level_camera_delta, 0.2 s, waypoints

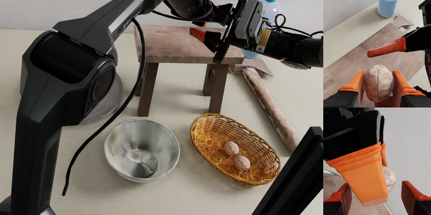R 150 431 704, -92 2 39, 34 -46 82, 58. L 141 418 700, 42 69 59, 83 -3 -55, 31. Camera 704, 10 71 70, 99 -14 0

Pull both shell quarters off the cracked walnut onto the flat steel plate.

R501499502501501500499 L500500500500500500494
